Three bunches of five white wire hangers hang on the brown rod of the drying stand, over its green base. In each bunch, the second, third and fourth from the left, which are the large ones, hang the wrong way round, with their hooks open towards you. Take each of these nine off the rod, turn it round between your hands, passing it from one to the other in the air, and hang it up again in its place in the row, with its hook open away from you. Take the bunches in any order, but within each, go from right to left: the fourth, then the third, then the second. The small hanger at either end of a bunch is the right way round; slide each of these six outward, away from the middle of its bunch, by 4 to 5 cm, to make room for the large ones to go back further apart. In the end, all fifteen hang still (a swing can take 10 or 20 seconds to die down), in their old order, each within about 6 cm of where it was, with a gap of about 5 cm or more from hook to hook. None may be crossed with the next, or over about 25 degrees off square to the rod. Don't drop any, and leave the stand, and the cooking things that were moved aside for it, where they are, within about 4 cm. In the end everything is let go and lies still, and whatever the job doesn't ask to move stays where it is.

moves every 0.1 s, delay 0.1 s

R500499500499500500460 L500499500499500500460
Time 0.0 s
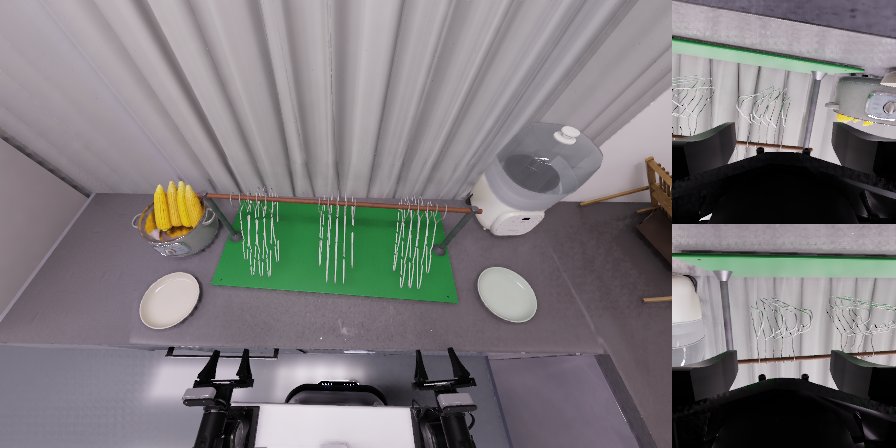C558 R568685262494504600400499494086 L423692262499515599401513497086

R500498501498500500460 L500498501498500500460
R501492503494501499460 L501492502494501500460
R501486505490501499469 L501486504490501500469
R502476510485502499481 L502478508484501500482
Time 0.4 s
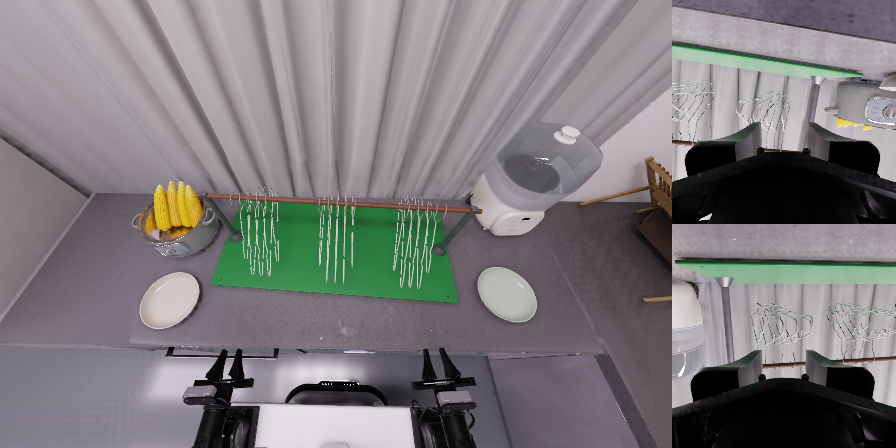C558 R569685263494511599400499495028 L423692262499521598401513496028

R502471514482502498494 L502474512480502499494
R503469521478503497500 L503472518476502499500
R503471525476503497500 L504473522473503499500
R493475533477499495500 L498474535476501502500
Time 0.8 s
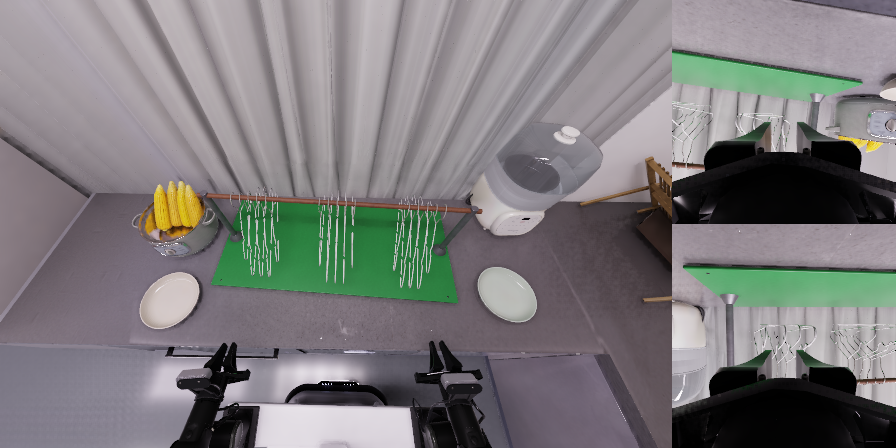C558 R569677268497535594400499497021 L424684267501545589401512495022

R484480538479495493500 L493475545480500505500
R471481546484493491500 L486472558486498507500
R463479550488492490500 L480468564491497510500
R459473556494496490500 L477462569495497512500
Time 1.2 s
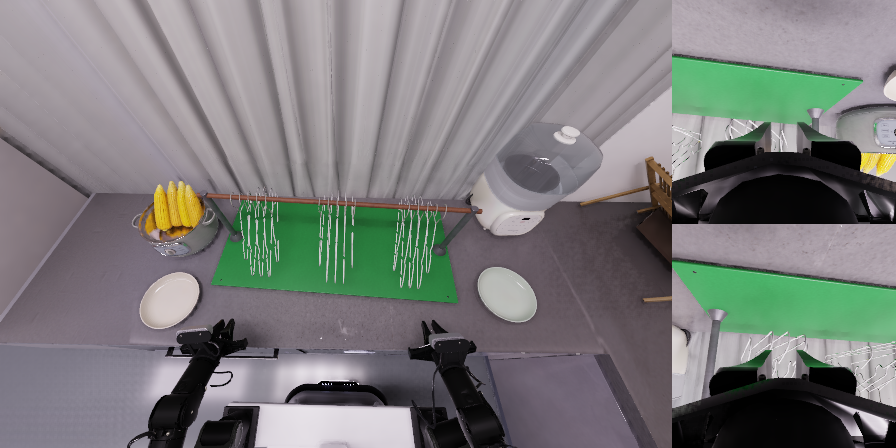C558 R560673282493556583401505488021 L420676285496563578400502494022

R458467560498500490500 L475458571498496513500
R460462562502505492500 L476455569500496512500
R462460563505509493500 L477455565502495511500
R467457559510512496500 L480457557503496509500
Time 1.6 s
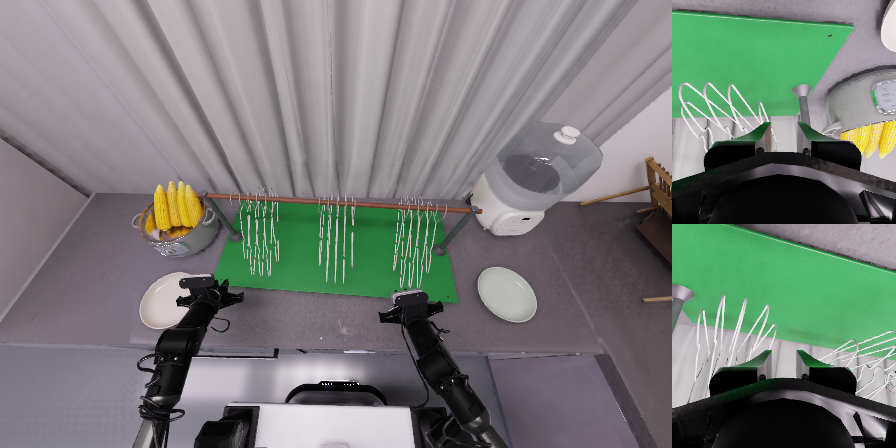C558 R544668301496561579402512486021 L414667308487565575401490491022

R473455556513515498500 L482458551505496508500
R475460550513515501500 L492466543505496503500
R477463545513514504500 L501473537505497498500
R479472534511511507500 L510483528504497492500
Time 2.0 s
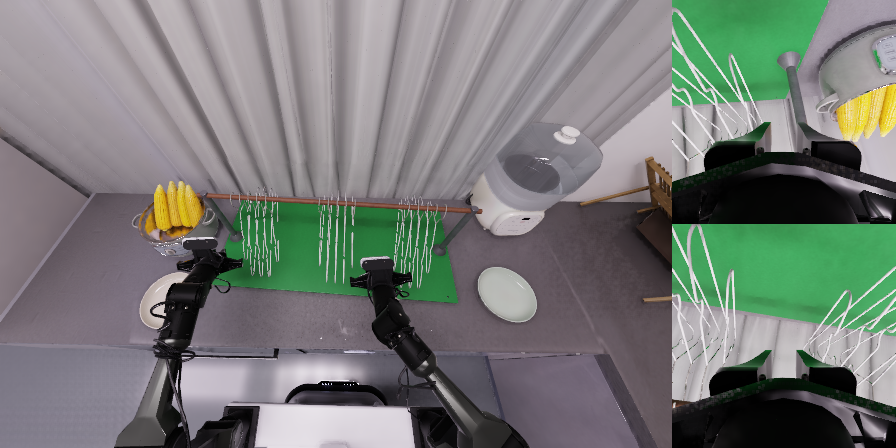C558 R526663323505555583401511499021 L410662331480564575402484488022

R482477526509509509500 L518487521504499489500
R489478516507507508500 L522487512504500488500
R494475511507505507500 L522485507504500488500
R502470504507504505500 L517479500505500491500
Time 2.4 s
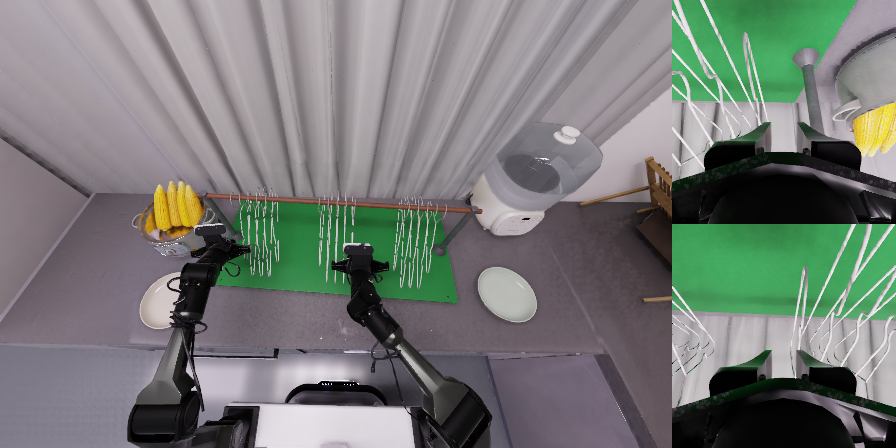C558 R516669332505556583400502504021 L415668340486567573401494487022

R506466500508503504500 L512474496505499494500
R511462497508503502500 L507470492506499496500
R513459496508503501500 L505468490506500497500
R515459496508503500500 L504468489506500498500
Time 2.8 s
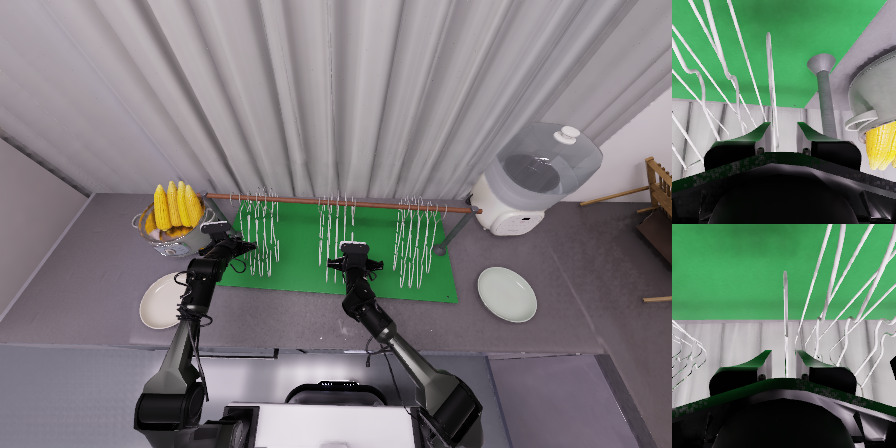C558 R514670334503556583400498505021 L417670342489568572401498486022

R516459495508503500500 L503467489506500499500
R516460495508503499500 L502467489506500499500
R516460495508503499500 L502467489506500499500
R516463495507503499500 L502470489506500499500
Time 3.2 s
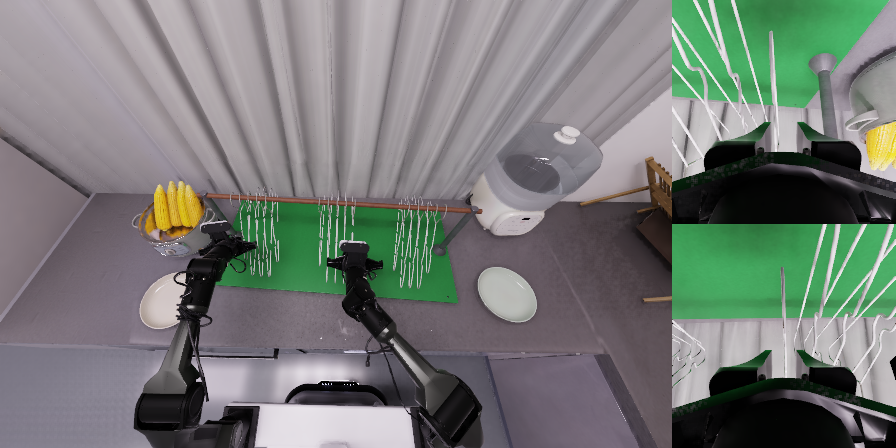C558 R514668334503555584400498505021 L417668341489568573401499486022

R513472495506502500500 L502476492505500500500
R508484497503501500500 L502486495
R503496499 L501496498
R501503501
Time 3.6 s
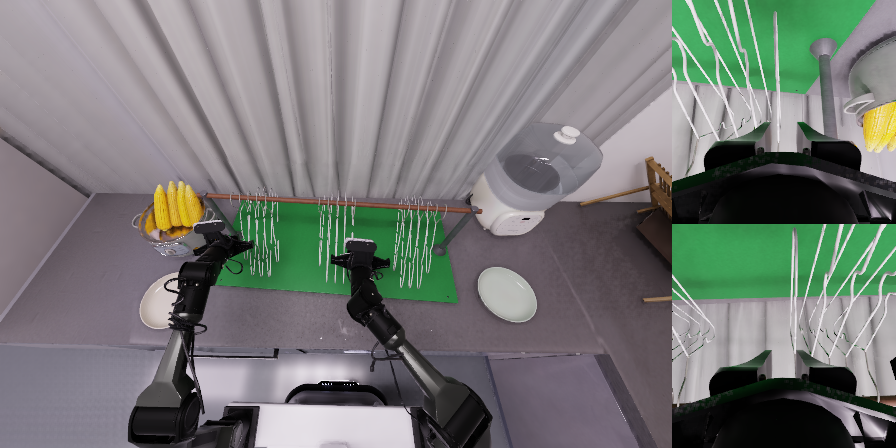C558 R517659332504550587400497507021 L418661339489564576401500486022

R501504501 L499502501
R500503501 L499502501
R500503501 L499502500
R500503501 L499502500
R500503501
R500503501
R499502500
R499502500
R499502500
R499502500
hold
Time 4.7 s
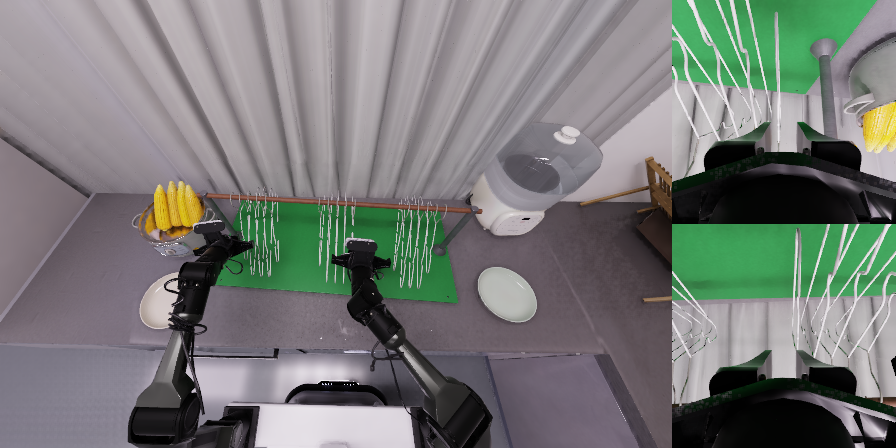C558 R518660333505550586400497507021 L418662339489565576401500486022

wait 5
R498500501501501500500 L501502502499501500500
R498499503 L502504502
R493504505 L502510505497501499500
R489507507500501499500 L502517508496501499500
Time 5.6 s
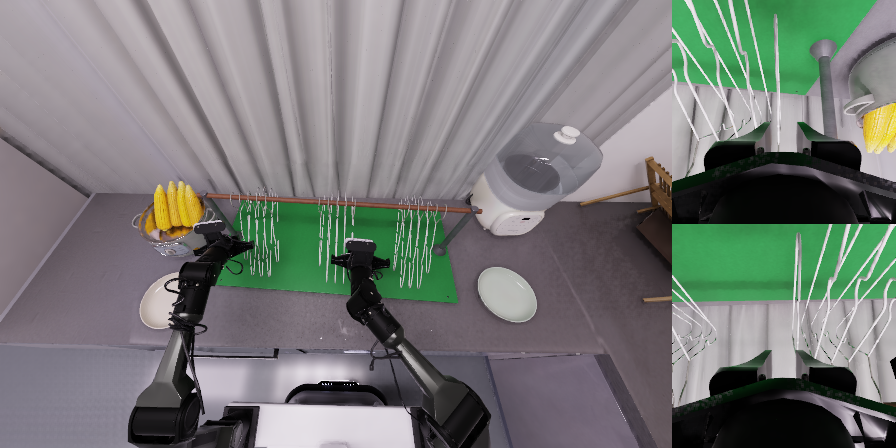C558 R517662333505551586400498507021 L418662339489565575401500486022

R485513512500500500500 L502526514496501499500
R483518515 L501532518496501499500
R489524517500499500500 L499533520
R495527518 L497533521499499499500
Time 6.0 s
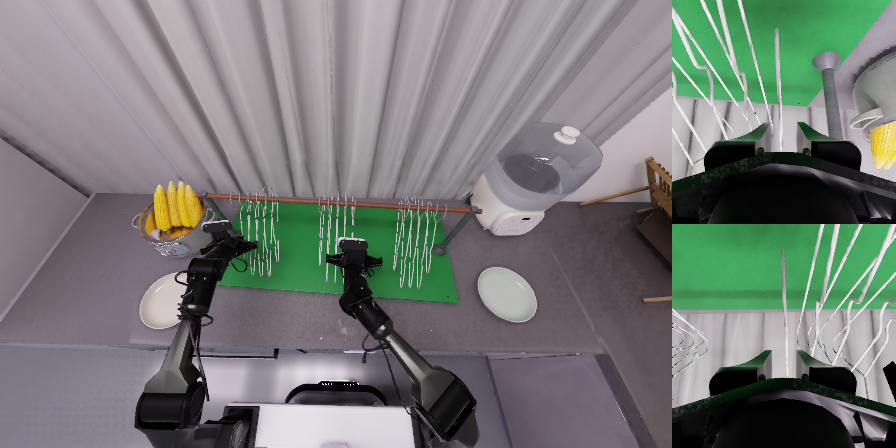C558 R512671338506553585400500507021 L418672344490569572401499488022

R500522517 L497528518
R503518515 L497523515
R504510510 L497515510
R503504506 L497508506
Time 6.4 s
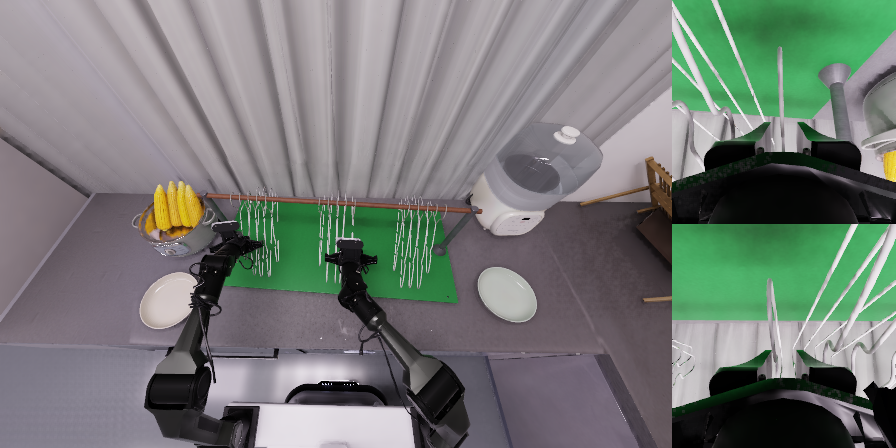C558 R512680343504553585400499505021 L418681349490569571401499488022

R503498503 L497502503
R504495501 L497499501
R504494500501502500478 L498498500501499499478
R504493499501502500478 L498498500501499499478
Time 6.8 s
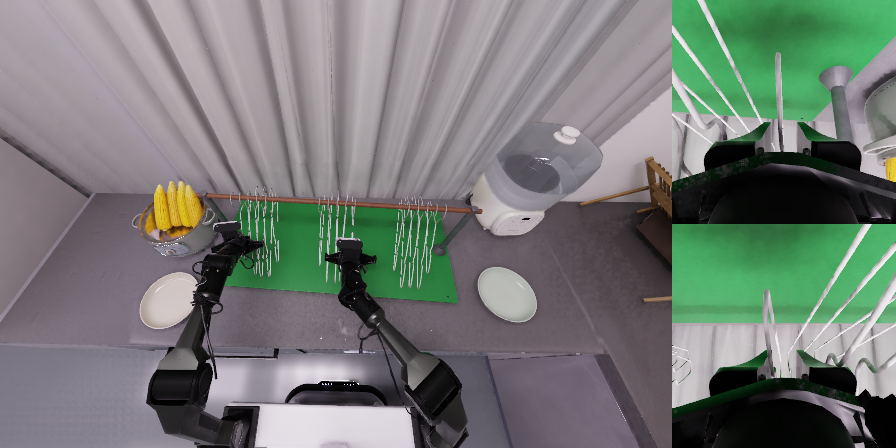C558 R512681343504553585400499505009 L418682350490569572401499488009

R504493499501502500492 L498498500501499499492
R504493499 L498498500
R504493499 L498498500
R504493499
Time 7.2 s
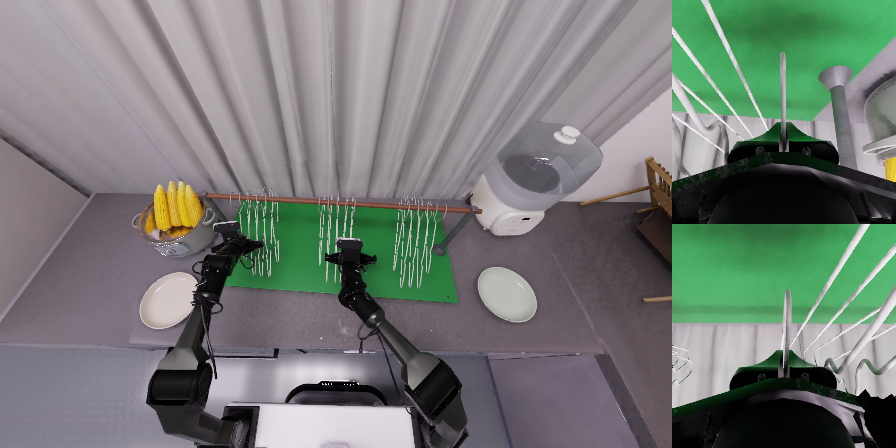C558 R512681343504553585400500505001 L418683350490569572401499487000

R503491498 L500496499
R503488498499501500500 L501493499500500500500
R505484497 L501489498500502500500
R506482497500501500500 L501484498500503500500
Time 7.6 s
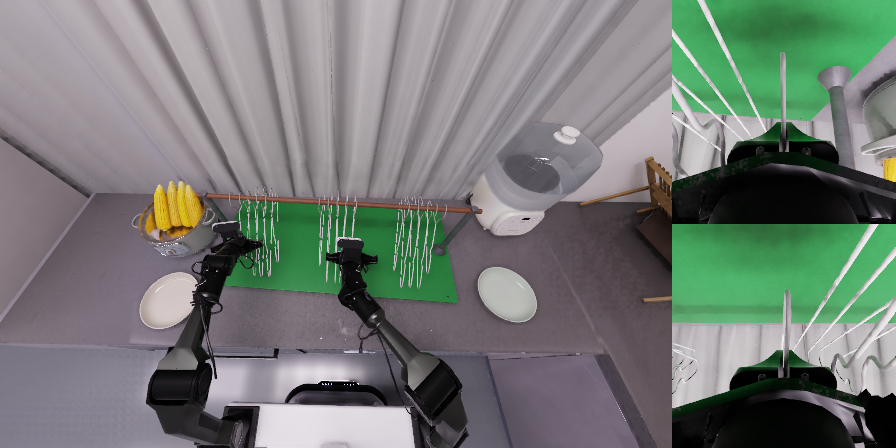C558 R513680343506553584400500507001 L417682350490569572401500487000

R514485496 L494481498500504500500
R521489495501502500500 L488480498501505500500
R523493496501503501500 L481485498501505500500
R521497497 L478490498501505500500
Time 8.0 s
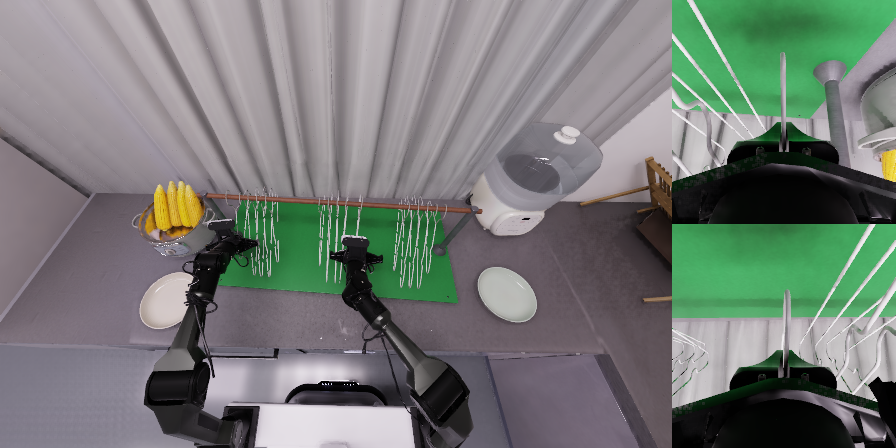C558 R518675342508553584401500510001 L414680350492570571401499490001

R514499499 L480493499501504500500
R509500499501500500500 L484494499501503499500
R503500500 L490494500501503499500
L496495501
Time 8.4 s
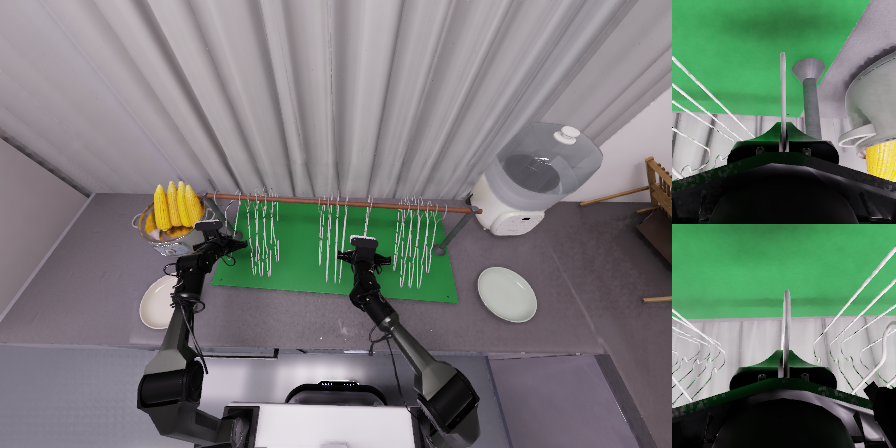C558 R524675341511553584401500513001 L405679349494570572400499492001

R498500501 L501495501
R498500501 L504496501
R498499500 L505496501
L505496501
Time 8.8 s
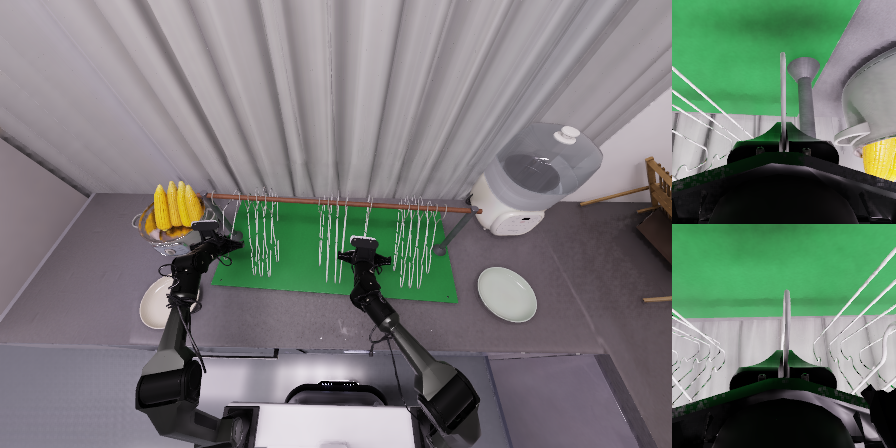C558 R523675341510553584401500512001 L404679349494569572400498493001

L505496501
L505496501
L504496501
L503498501
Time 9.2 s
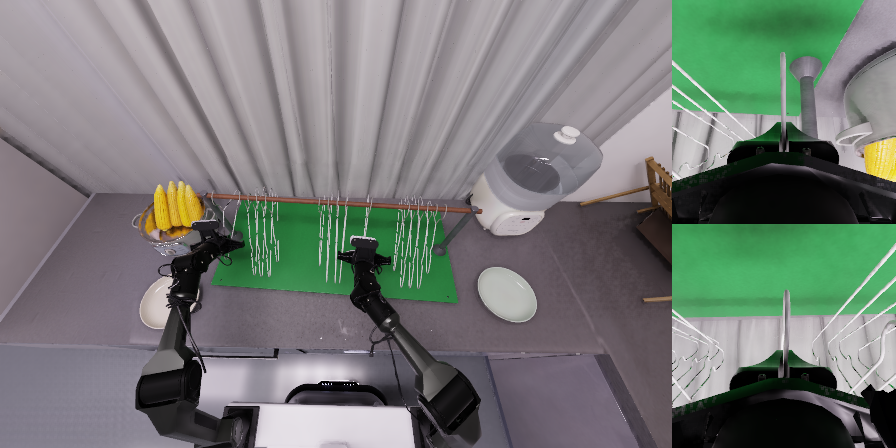C558 R523675341510553585401500512001 L404678349495569572400500494000

L502499501
hold
hold
hold
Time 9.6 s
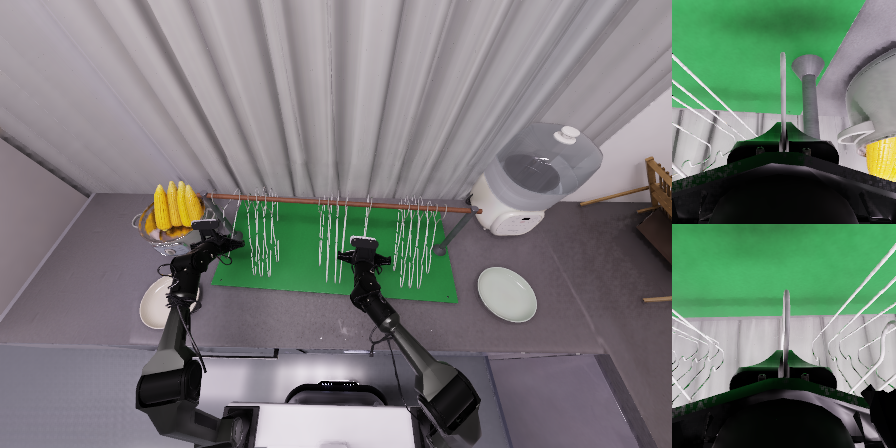C558 R523675341510553585401500512001 L405678349496569572400500494001

hold
L502500500
L505500500
R500501501 L504500501
R500502501 L504501501
R500505501 L502504501
R499508502 L501507501499500500500
R498510502499500499500 L501509502
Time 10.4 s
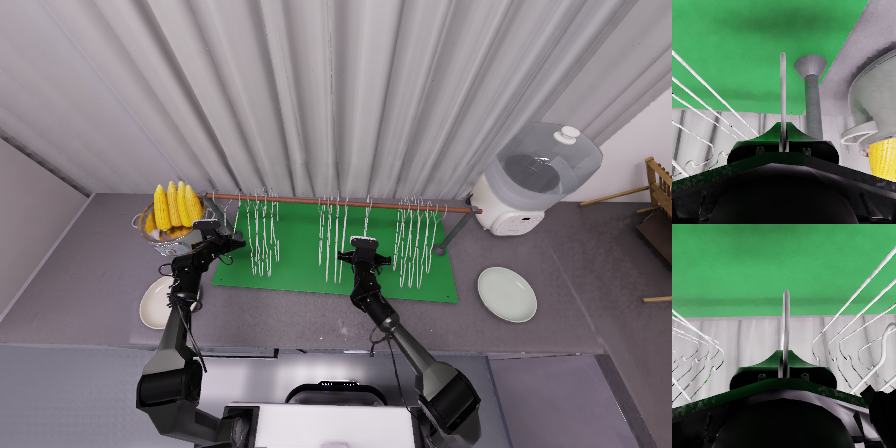C558 R523676341510552585401500512001 L406678349496569572400500495001

R498511502498500499500 L501511502498500500500
R499510502 L501509502
R499508502 L501506501
R499506501498500500514 L501503501500500500514
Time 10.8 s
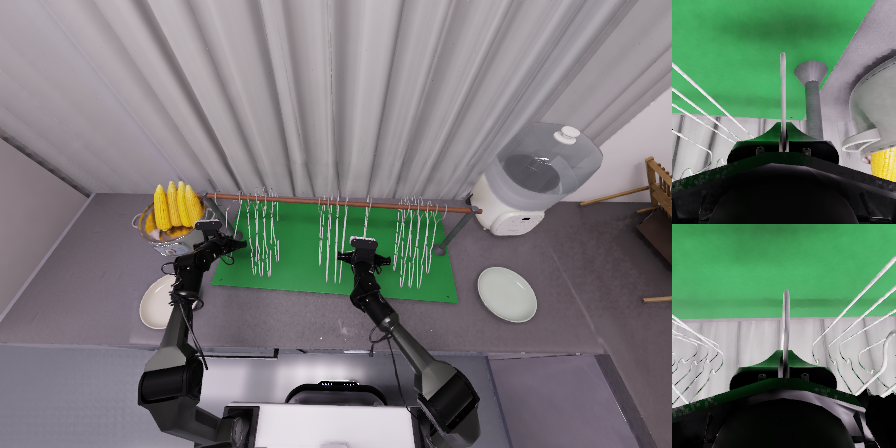C558 R523677341510553584401500512001 L406681350497571571400500495001

R499506501499500500513 L501501500500500500513
R498506501499500500509 L501501500500500500509
R498505501
R499505501
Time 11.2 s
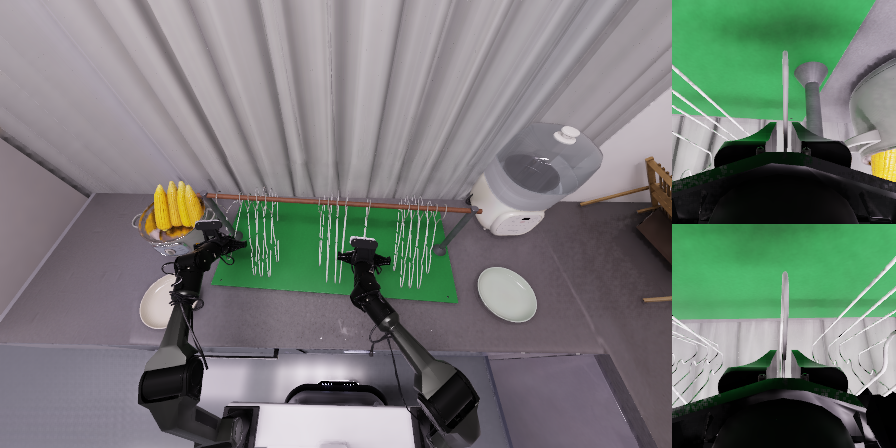C558 R523677341510553584401500512013 L406681350497571571400500495013

R499504501
R499500499 L501499499
R499496498 L500497498
R499489494 L500491494
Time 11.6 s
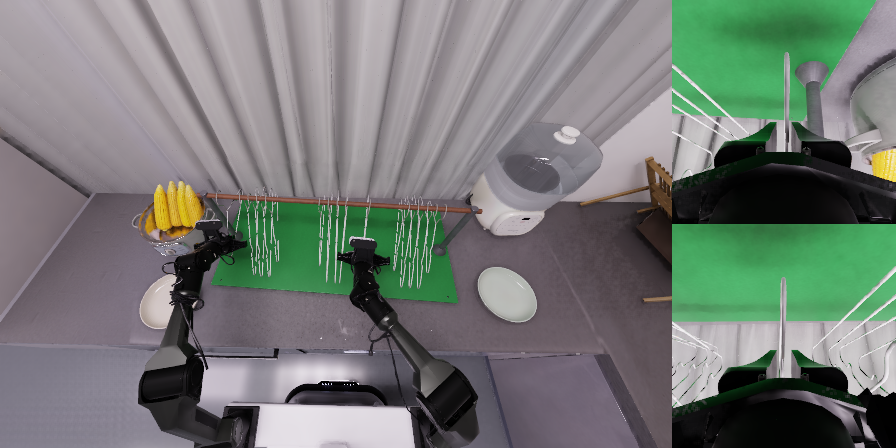C558 R523678342510554584401501512013 L406681350497571571400500495013

R498482490 L501485490
R499471485 L501474484
R499462482501500500500 L501466480500500501500
R504458482503499499508 L505460479502500504508
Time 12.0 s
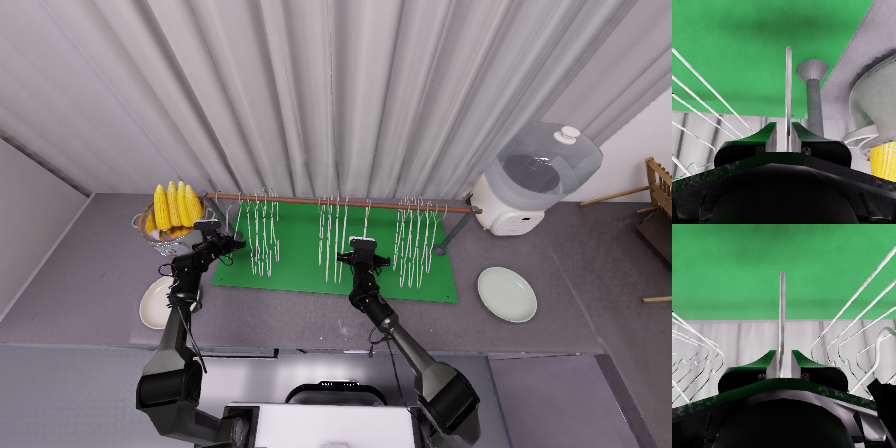C558 R522673339510554584401500512013 L407676347497571571400501495013

R509458482504499499508 L508458479503500506508
R518471487501500501500 L519466483503500506505
R524484492497501504500 L528474486503499504500
R535497496493503505500 L539489492501498500500
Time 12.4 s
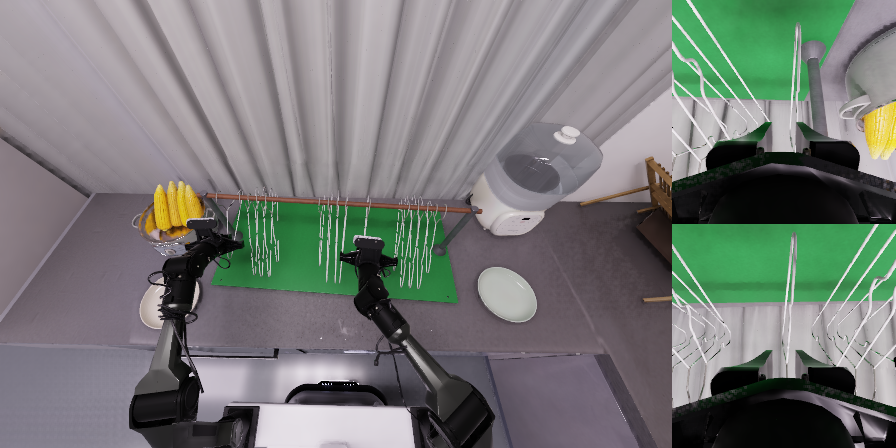C558 R526662335509552585401498511020 L413663342494567574400496496021

R542505498491504506500 L546501496499497497500
R545510497490504505500 L552507498498497495500
R544514497490504504500 L556506497499497495500
R536516497491504500500 L554506498499496496500
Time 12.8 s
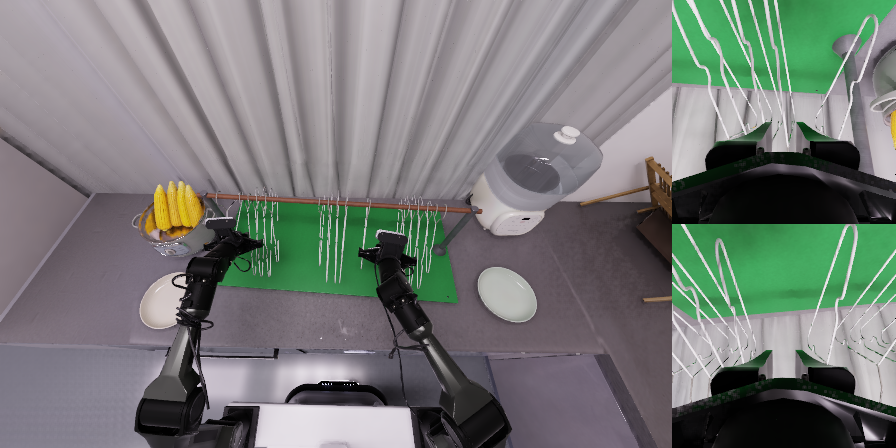C558 R540663335511560579402494517020 L429661341497565576400501494021

R528516497492503497500 L550507499500496496500
R517513497495501496500 L536514501498495499500
R510510498496500497500 L524517502497495502500
R504507498 L508519503497495506500
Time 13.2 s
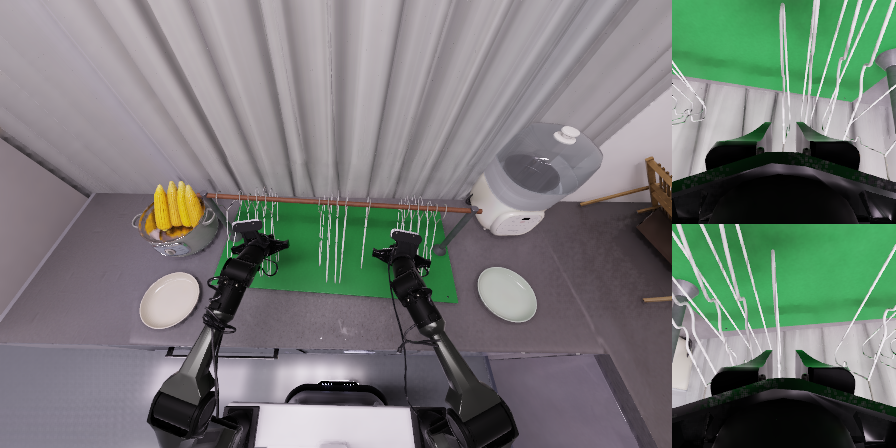C558 R550667334516566574402499522020 L448664340499566575401508491021

R501503499 L498519502496495508500
R498503500 L491515502497496508500
R498503500 L489514501497496507500
R498502500 L489510501497497507500
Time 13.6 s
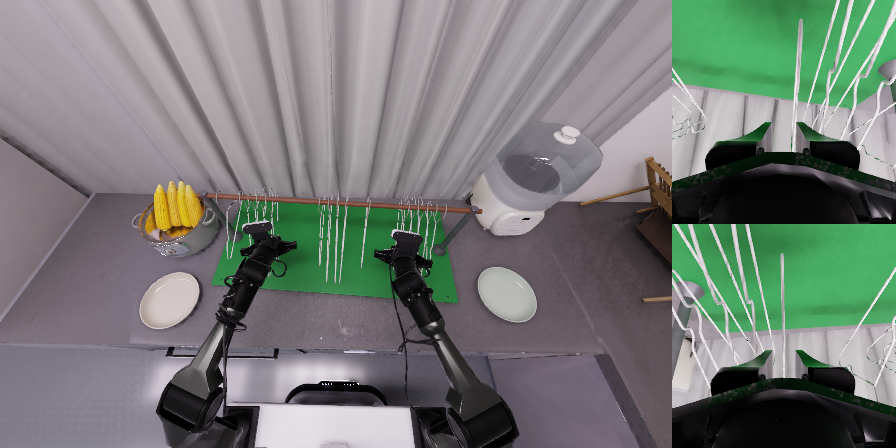C558 R551667334517566573402501522020 L450667341495567574401506488021

R498503500 L491509500497498506500
R498502500 L491508500497498506500
R498502500 L491506500498499506500
L491505501498499505500
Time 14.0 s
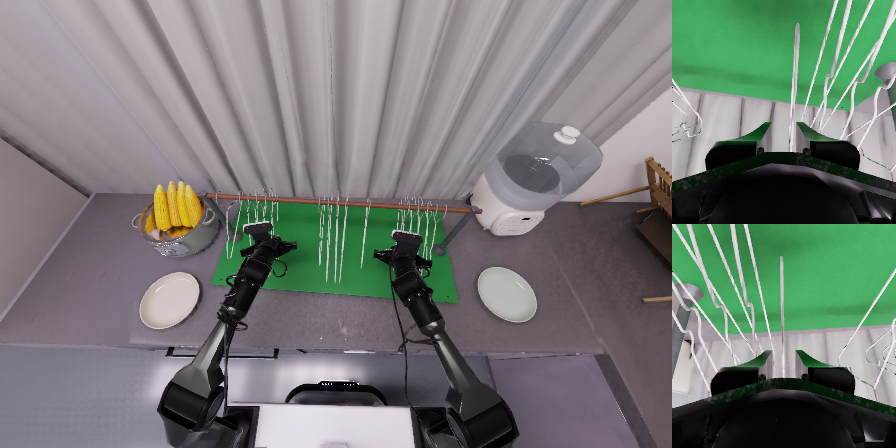C558 R551668333516567573402500522020 L449668341494568573401505487021

L492505501499499505500
R498499501 L492504501499499505500
R499498501 L494502500499499504500
L496502500
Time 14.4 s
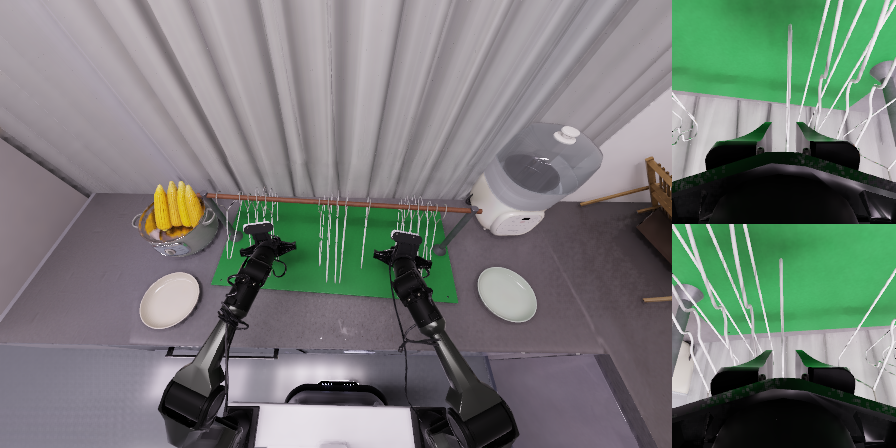C558 R550668333516567572402500522020 L448669341491568573401501487021

L498501500
hold
hold
hold
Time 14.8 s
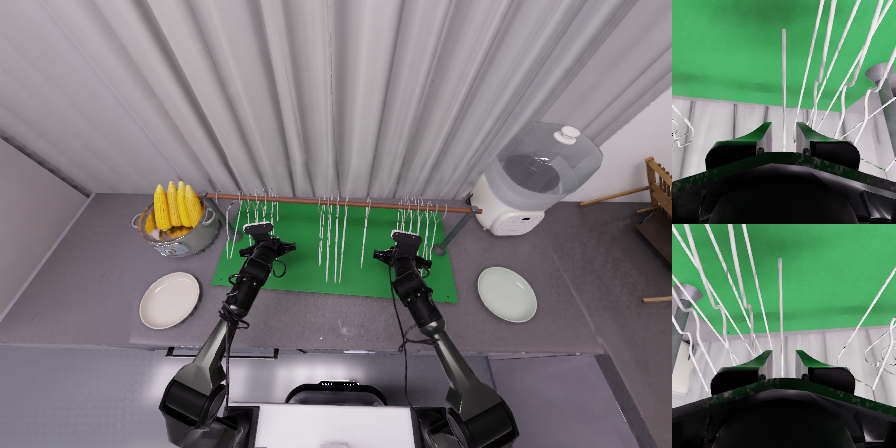C558 R550668334516567573402500521020 L447669341490569572401500486021

hold
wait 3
R500502502501500501500 L500502502
R500504504 L499505504501499499500
R501510507501501501500 L499510507
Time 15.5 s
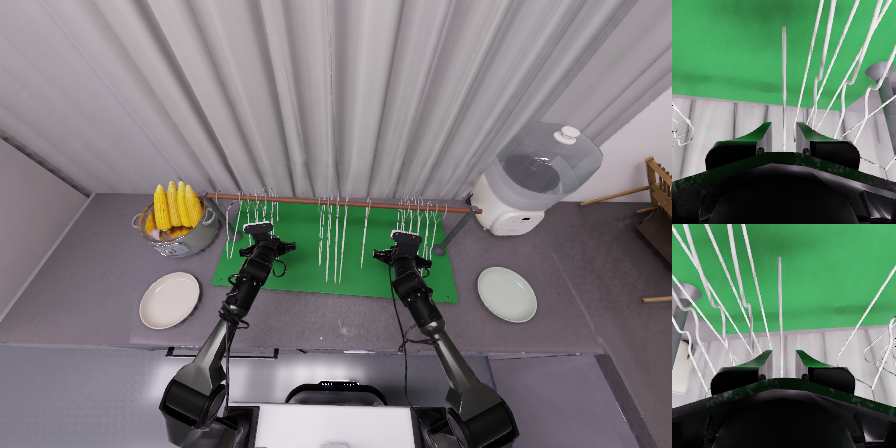C558 R550668334515566573402500521020 L447669341490569572401500486021

R502515509 L499514510
R503522512 L499520513
R504528514 L499524514
R504528513 L498524514
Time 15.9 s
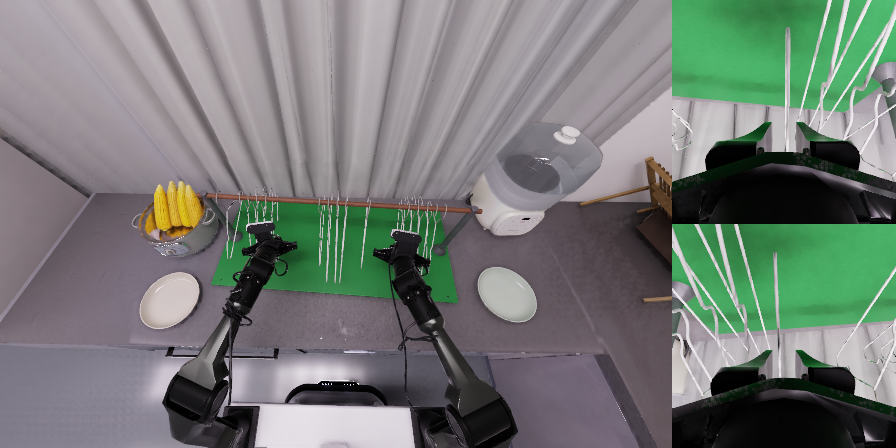C558 R550671337515565574402498521020 L448674344490568572401500487021

R504527512 L498522513
R503520509 L498516509
R503516507 L498511506
R502510503 L499505503
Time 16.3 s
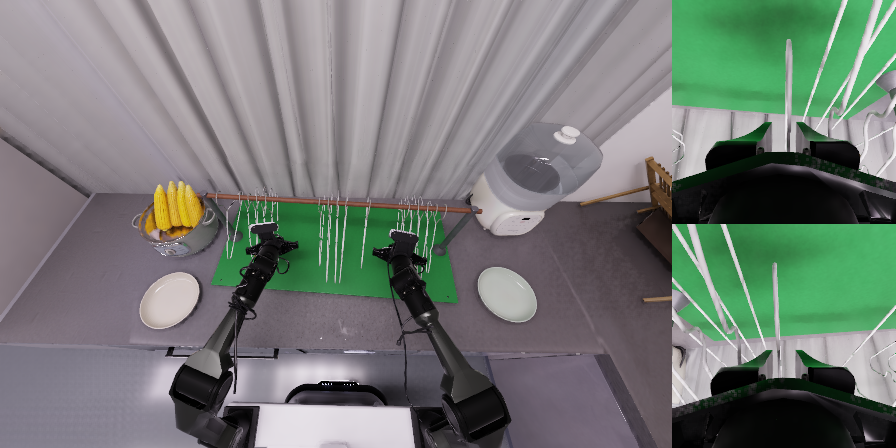C558 R551677340515566574402498521020 L447679347490568572401499487021

R502508501 L499502502
R501507500499501499480 L499501501501500499479
R501506500499501499480 L499501501501500499479
R501506500498501499492 L499501500501500499492
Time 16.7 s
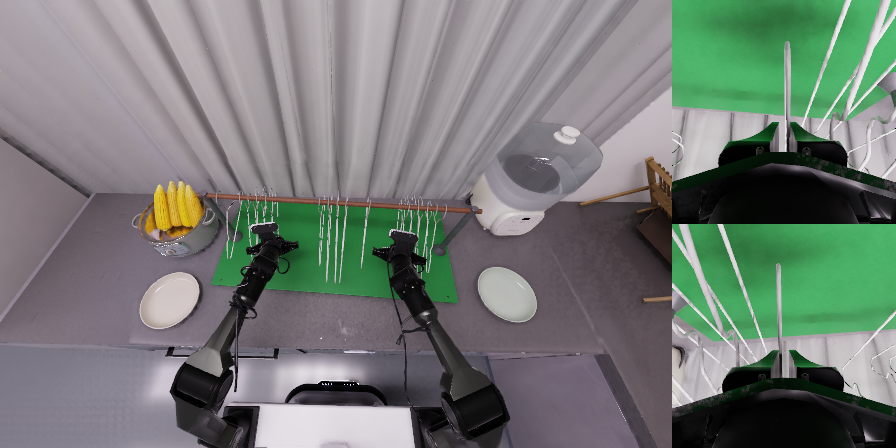C558 R551678341515565574402498521002 L447680348490568572401499487002

R501506500
R501506500
R501506500
R500502499 L500497498499500500499
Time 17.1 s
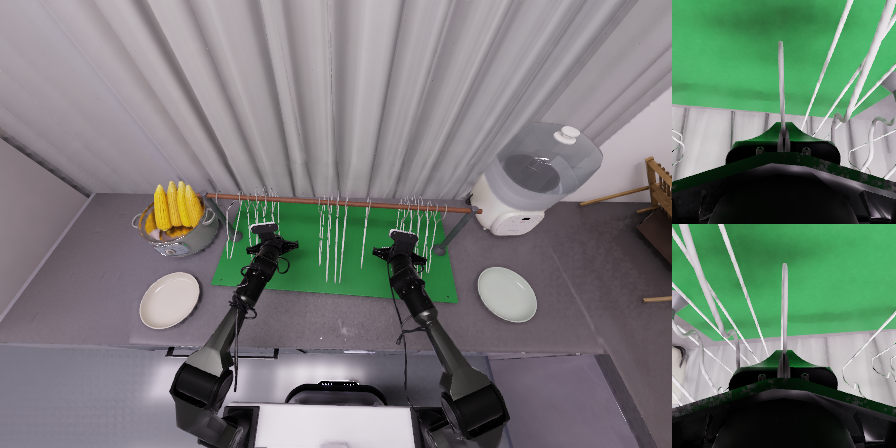C558 R551678341515565574402499522002 L447680348490567573401500487002

R499499497498500499499 L500495497
R497494496498499500499 L503489496498501500499
R494489496 L506485495498502500499
R485488496498496500499 L515483494499504499499
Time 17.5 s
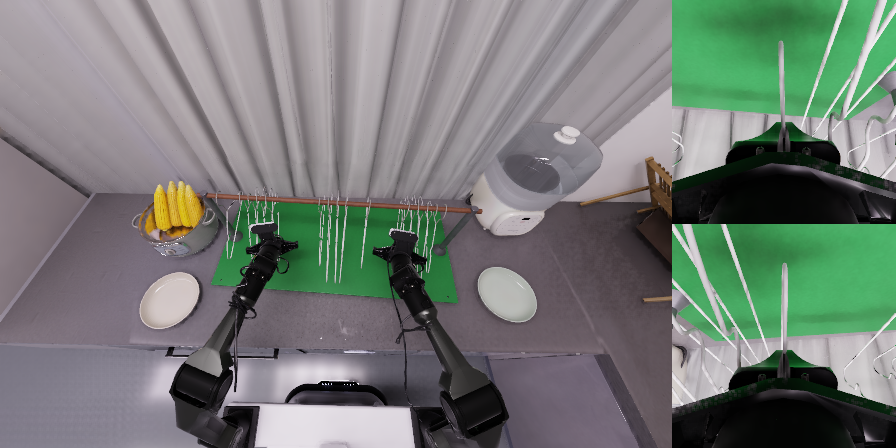C558 R551677340516566573402499522002 L447679347490569572401499487002

R477488497499493500499 L522484494501506499499
R474490498501492500499 L527489494502507499499
R474492499502492501499 L528491495502508499499
R480493499503494501499 L523492496502506498499
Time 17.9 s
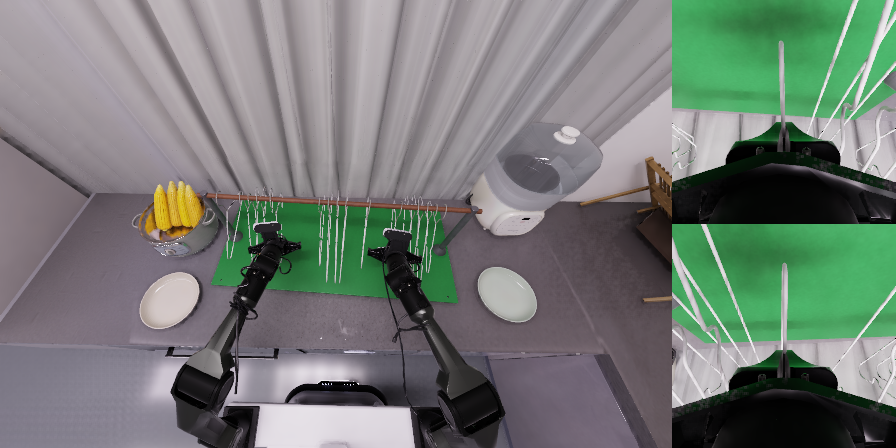C558 R545677339512568572401500516002 L452678346493570571400499492002

R484493500503495501499 L519493497502505498499
R489493501503496501499 L514493498503504498499
R492493501503497501499 L511493499503503499499
R495493500502498501499 L509492499502502499499
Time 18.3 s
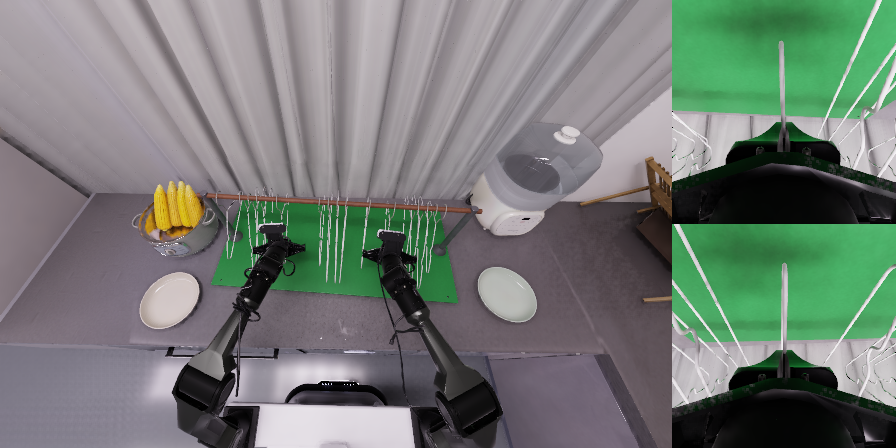C558 R542677339510568573401500514002 L455679346495570572400499495002

R495493500502498501499 L508491499502502498499
R495493500502498501499 L507491500502502498499
R495493500502498501499 L507491500502502499499
R496493500 L506491500
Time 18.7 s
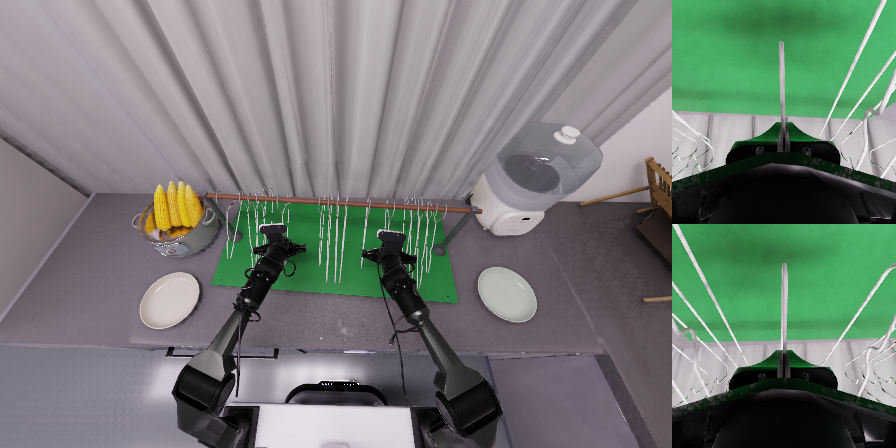C558 R542677339510568573401500513002 L455679345496570572400499495002

R497493500 L505492500
R499494500 L503494500
R499494500 L501497501
R500495500 L501498501
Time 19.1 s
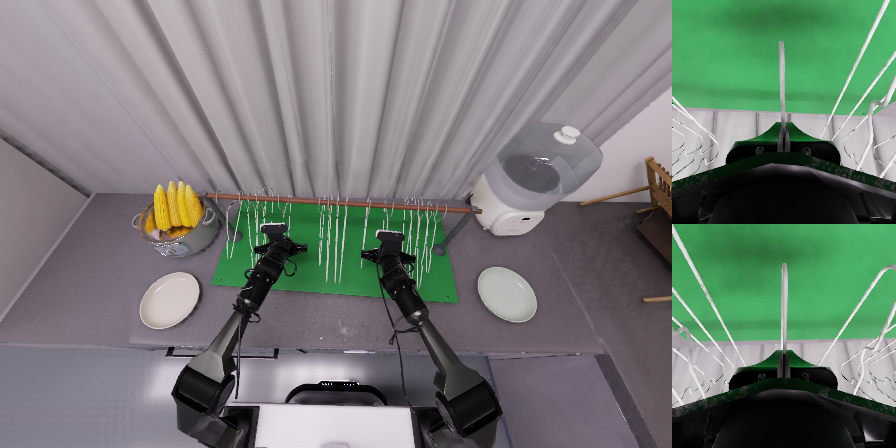C558 R541677339509568573401500512002 L456677345497569573400500496002

R500495500
R500497500
L500502500
hold
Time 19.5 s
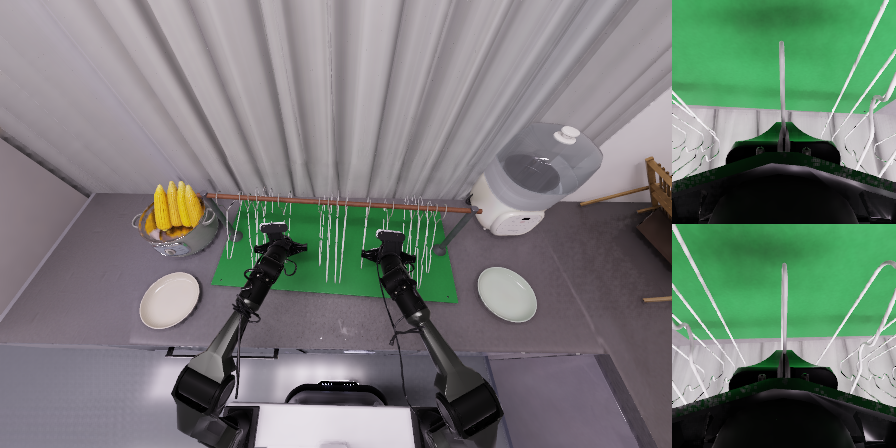C558 R541676339508567574401499512002 L457676346497568573400500497002

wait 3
R502500501
R504500501
R504500501 L500502500
R504501501 L500503500
R504504502499501499499 L500505501
R503507502 L500507501
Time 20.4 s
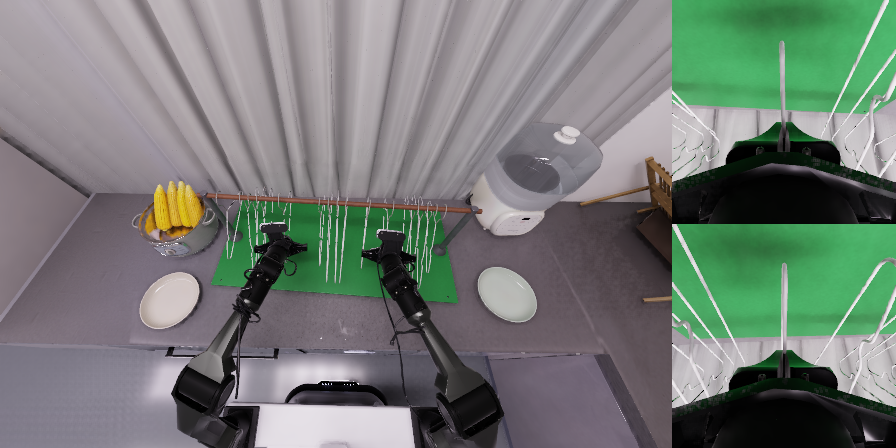C558 R541675340508567574401499511002 L457676346497568573400500497002

R503509502 L500509502498500501499
R503511503498501499499 L500512502
R503511502498501498499 L500510501
R503511502498501498499 L499507501
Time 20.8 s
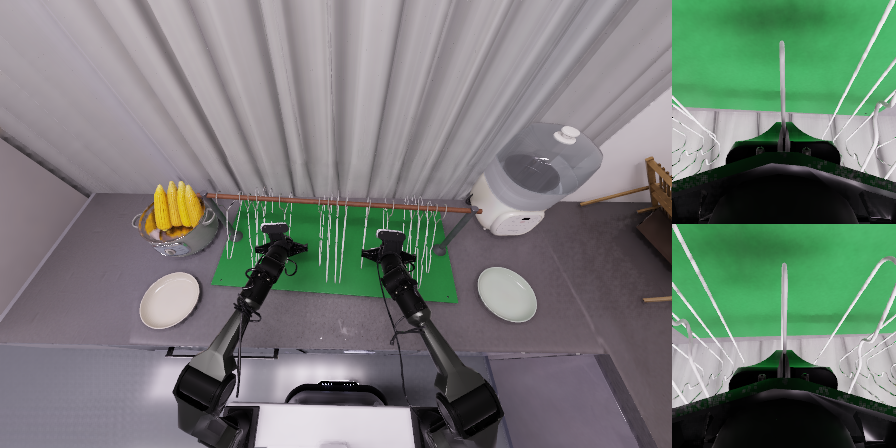C558 R541676340508567574401499511002 L457678346497569572400500497002

R503510502498501499514 L499505500499500500514
R503509501498501499512 L499504500499500500513
R503509501498501499508 L499504500499499500509
R503509501 L499504500
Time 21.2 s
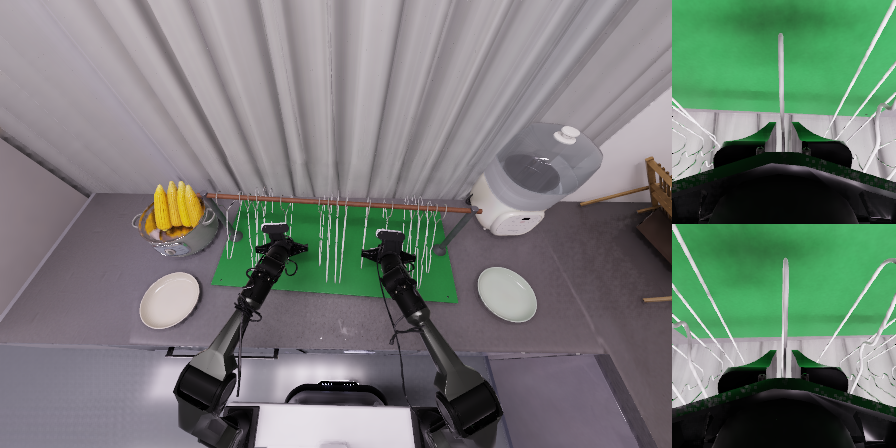C558 R541676340508567574401499511013 L457678346498569572400500497013

R503508501 L499504500
R503506501 L499504500
R502502499 L499502499
R502498497 L499499498
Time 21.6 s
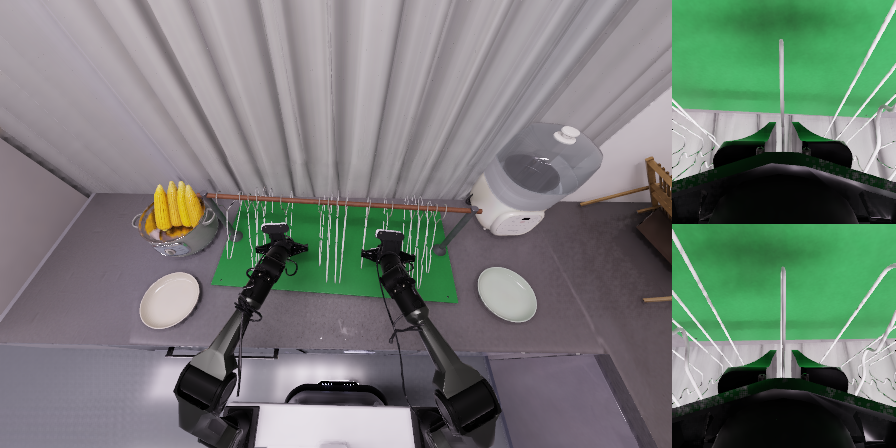C558 R541678340508567573401500511013 L457678346497569572400500497013

R501492494 L499492494
R500486491 L499486490
R500476486 L500476485500500501500
R498467482 L501466482
